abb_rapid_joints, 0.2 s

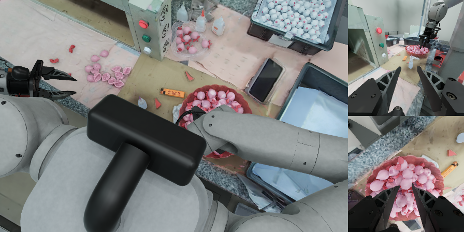R joints -12 -48 -25 -136 -29 42 70, 225 -66 88, 18 4 -98, 52 84 13, 36. L joints 163 -43 -129 -91 -56 -31 -80, 154 345 162, 48 -83 -27, -85 -51 7, 44. Camera 46 -49 875, 22 11 -97, 45 -89 0
T_ROB_R: MoveAbsJ [-12.3,-48.0,-25.0,-136.0,-28.9,42.0,70.0], vmax, fine, tool0;
T_ROB_R: g_MoveTo 36.2;
T_ROB_L: MoveAbsJ [162.9,-42.6,-128.8,-91.5,-56.3,-31.3,-79.9], vmax, fine, tool0;
T_ROB_L: g_MoveTo 44.0;

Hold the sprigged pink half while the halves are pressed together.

T_ROB_R: MoveAbsJ [-10.6,-47.5,-23.7,-138.0,-27.8,42.4,71.8], vmax, fine, tool0;
T_ROB_R: g_MoveTo 36.1;
T_ROB_L: g_MoveTo 45.2;
